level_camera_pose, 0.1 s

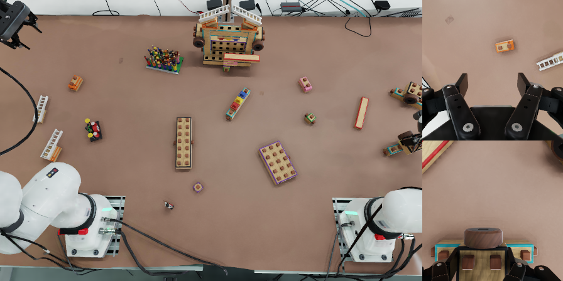R 802 975 336, 1 99 14, 94 -6 34, 64. L -642 736 638, 8 99 14, -51 16 -84, 70. Camera 1044, -1 95 33, 100 1 0
R700744334501599514594494534064 L340684410508599514449516416070

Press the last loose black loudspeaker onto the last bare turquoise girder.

R699742334501599516594494533023
